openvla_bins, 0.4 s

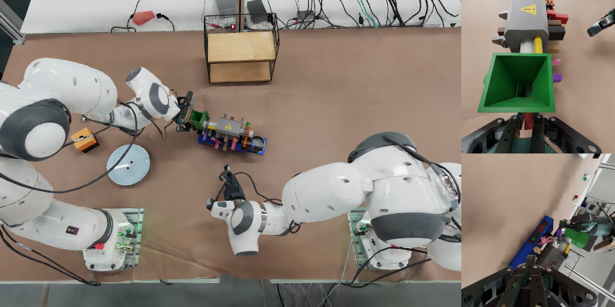R -13 59 1007, -20 -71 67, -53 -50 -68, 0. L -157 -116 1092, 46 40 79, -22 92 -33, 16. Camera 1055, -2 -33 -94

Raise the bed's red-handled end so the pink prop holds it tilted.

128 128 128 128 128 128 0 130 125 117 131 115 132 0
